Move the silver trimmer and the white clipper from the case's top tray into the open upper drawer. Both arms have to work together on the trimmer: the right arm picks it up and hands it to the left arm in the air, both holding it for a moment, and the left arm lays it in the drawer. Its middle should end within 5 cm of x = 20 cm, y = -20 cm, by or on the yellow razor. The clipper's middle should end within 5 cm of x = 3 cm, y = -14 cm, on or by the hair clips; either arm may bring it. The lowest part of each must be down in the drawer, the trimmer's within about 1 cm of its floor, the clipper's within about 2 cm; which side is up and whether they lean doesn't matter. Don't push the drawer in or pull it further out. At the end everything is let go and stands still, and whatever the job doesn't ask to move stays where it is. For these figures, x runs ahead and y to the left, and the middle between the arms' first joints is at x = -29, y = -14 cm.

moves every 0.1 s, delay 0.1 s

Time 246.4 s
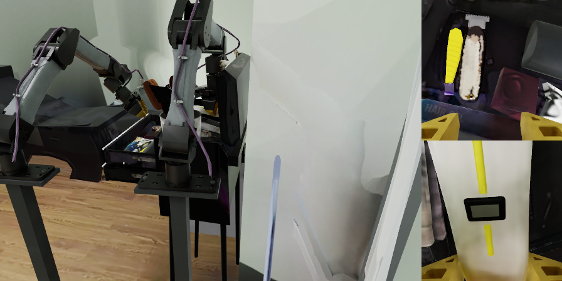C524 R502580497507600497561498579039 L427594534569572501509493401042

R462469547510520505490 L446443491508488490500
R454475547510526508490 L447444490508488490500
R443479538510533511490 L450448489507489490500
R435481531510538513490 L453451487506489491500
R427484519509543514490 L466460489505492492500
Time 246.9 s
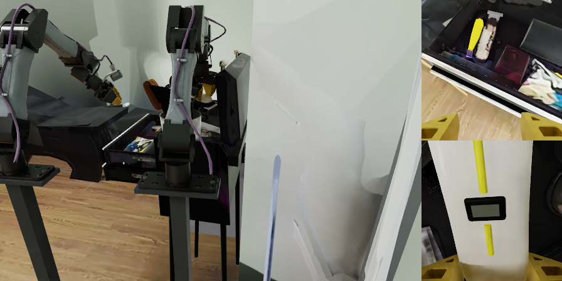C524 R488574517505599509578490562039 L405579530573566517526495404042

R421486516510548515490 L477467489504495494500
R420493506507548512490 L489476491503498495500
R422499498504547510490 L495483491502500496500
R428508486499544505490 L497485491502500497500
R435516476495541502490 L496485491502500497500
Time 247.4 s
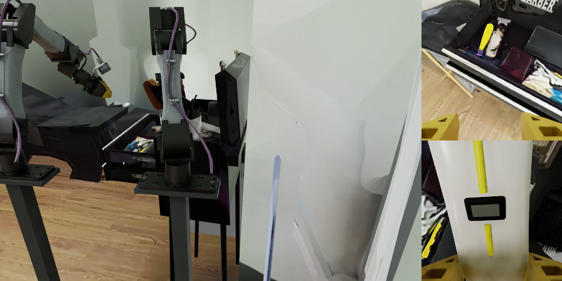C524 R456575518501599511598497519039 L398573529575562523532497405042

R445520468492536499490 L496486491502500498500
R455521463491531498490 L496485492502500498500
R468521456492525498490 L496485492502500498500
R476522450492519498490 L496485492502499498500
R480522449494514499490 L496485492502499498500
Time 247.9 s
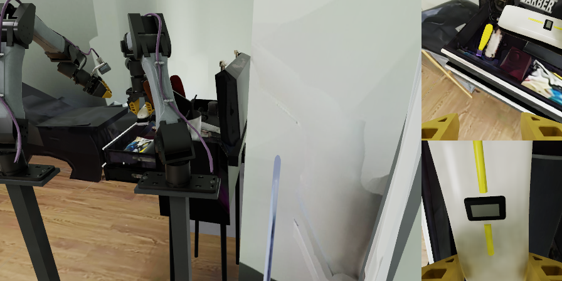C524 R434588504505600497599494487039 L398573529575562523531496405042

R478512454498510503490 L496485492502500498500
R479504466503507506490 L496485492502500498500
R480500475506505507490 L496485493503500498500
R484501487507505507490 L496484493503499498500
R488504493507504506490 L496484493502499498500
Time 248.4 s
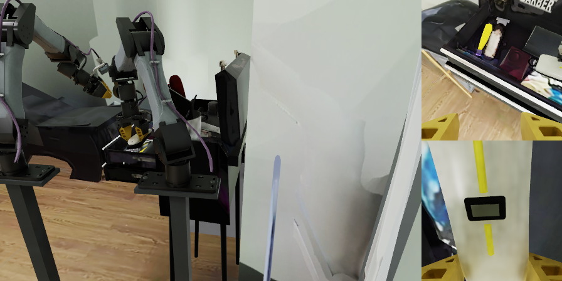C524 R430604483509598485597488481039 L398573529575562522531496405042

R491504499507503506490 L496484493503500498500
R492502502506503505490 L496484493503500498500
R493498503505502504490 L496484493503500498500
R494500502504502504490 L496484493503499498500
R495501501503502503490 L496484493503499498500
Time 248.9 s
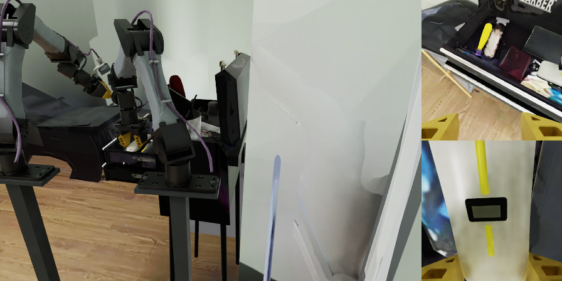C524 R429609481507599488597490479039 L398574529575562522531496405042

R494502501503502503490 L496484493503500498500
R494502501503502503490 L496483494503500498500
R495501501503502503490 L496482494503500498500
R494501501502502503490 L496482494503499498500
R494501501502502503490 L496483494503499498500
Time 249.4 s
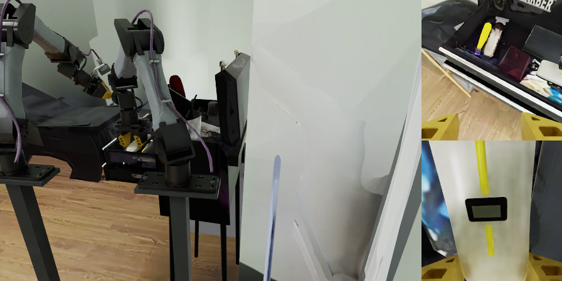C524 R429609481507599489597491479039 L398574528575562522531496405042

R494501502502502503490 L496483494503500498500
R494501501502502503490 L496482494503500498500
R494501501502502503490 L496482494503500498500
R494501501502502503490 L496482494503499498500
R494501502502502503490 L496482494503499498500
R494501501502502503490 L496482494503500498500
R494501502502502503490 L496482494503500498500
R494501502502502503490 L496483494503500498500
R494501501502502503490 L496483494503499498500
R494501501502502503490 L496482494503499498500
R494501501502502503490 L496482494503500498500
R494501501502502503490 L496482494503500498500
R494501501502502503490 L496482494503500498500
R494501501502502503490 L496482494503499498500
R495501501502502503490 L496482494503499498500
R494501501502501503490 L496485494503500498500
R494501501502501503490 L496489494
R494501501502502503490 L496492494
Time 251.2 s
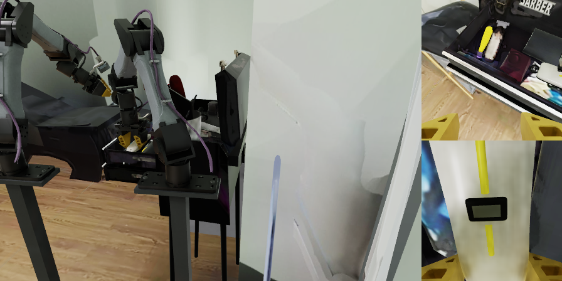C524 R429609481507599489597491479039 L398572529576561523532497405042

R494501501502502503490 L496492494
R494501501502502503490 L497492494
R494501501502501503490 L497492494
R494499501502501503490 L497492494
R494497501502502503490 L497492494
R494498501502501503514 L497492494
R494498501502501503514 L497493495
R495498501502502502513 L498494496
R496496499 L499497497
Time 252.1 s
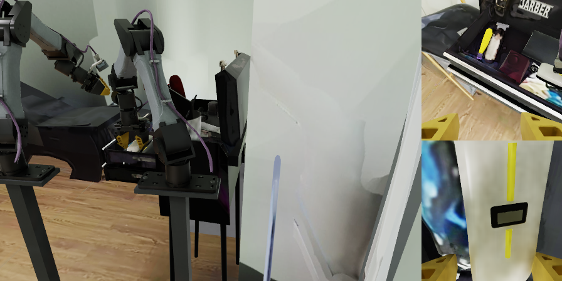C524 R428610482505599491597493478052 L397570528576560524532498405042

R496496498 L500500498
R496496498 L500501498
R497492499 L500501498
R496487499 L500501498
R496477500 L500501498
R496466501 L500501498
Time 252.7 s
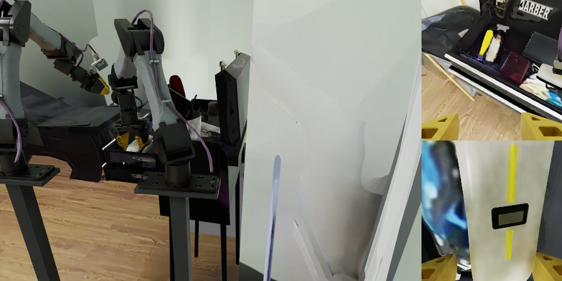C524 R428610483505599491597493477052 L397569528576560525532498405042

R496452504502500501500 L500501498
R496441507504499501500 L500501498
R497436511509497501500
R500435513513496500500
R503438517518494498500
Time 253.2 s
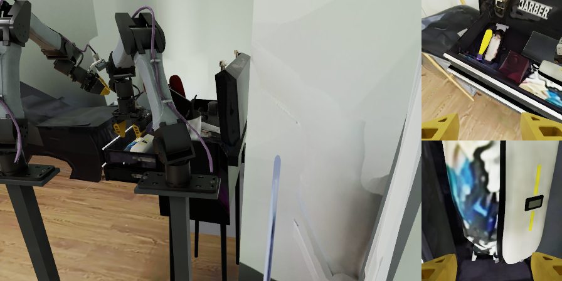C524 R426598487503600496597496477052 L397570527576560524532498405042

R504439522521491497500
R503443524522491497500
R502446525522491498500
R501454522520493498500
R499459519517494499500
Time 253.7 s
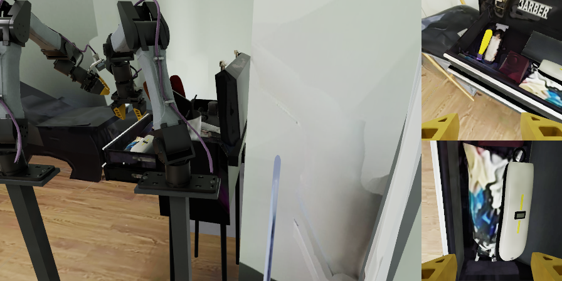C524 R427585494505599516599498484052 L397570527576560524532498405042

R497466515514496500500
R497469511511497501500
R497471509510497502500
R497471508509498502500
R496471507508498502500
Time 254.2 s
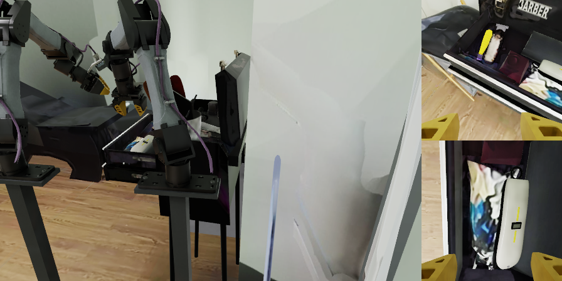C524 R427582496506597522599496487052 L397569527576560525532498405042

R497472507508498502500
R497472507508498502500
R497473506508498502500
R497473506508498502500
R497473506508499502500
R497473506508499502500
R497473505508499502500
R497473505507499502500
R497473505507499502500
R497473505507499502500
R497474505507499502500
R498474505507499502500
